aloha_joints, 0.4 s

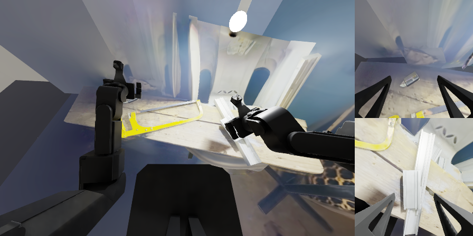R joints -39 53 81 -134 -28 -54 83, 415 -217 86, 41 -4 -91, 40 -89 22, 85. L joints 12 -10 1 109 2 -2 -64, 598 265 124, 83 9 -55, 0 -99 -17, 99. Torso joints 195. Base. Camera 217 24 484, 50 2 -87, 0 -100 -2
[0.203, -0.180, 0.019, 1.897, 0.033, -0.044, -1.124, 0.99, -0.677, 0.928, 1.411, -2.341, -0.481, -0.946, 1.442, 0.85, 0.195, 0.000, 0.000, 0.000]

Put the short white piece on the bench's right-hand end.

[0.203, -0.180, 0.019, 1.897, 0.033, -0.044, -1.124, 0.99, -0.663, 0.910, 1.482, -2.287, -0.522, -0.948, 1.317, 0.86, 0.195, 0.000, 0.000, 0.000]
